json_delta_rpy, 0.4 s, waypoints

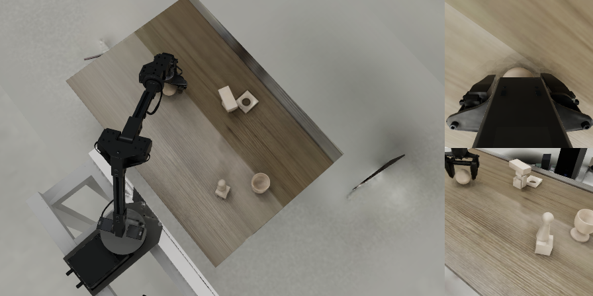R 329 225 29, 1 2 -100, 55 -84 -1, 51. Camera 95 -251 1396, 16 18 -97, 75 -66 0

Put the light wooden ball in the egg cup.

{"arm": {"position": {"x": -1.0, "y": -0.9, "z": -2.3}, "rotation": {"roll": -0.2, "pitch": 0.0, "yaw": -0.3}}}
